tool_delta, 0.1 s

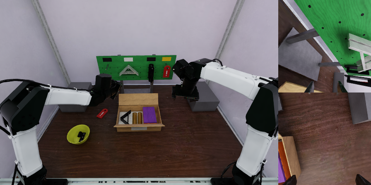R 237 478 525, 6 95 30, 99 -1 -17, 84. L -120 474 645, 33 34 88, 45 -88 17, 33. Camera 664, 0 63 77, 100 0 0

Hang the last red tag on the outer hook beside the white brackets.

R500500500500500500499 L503479484511480521501
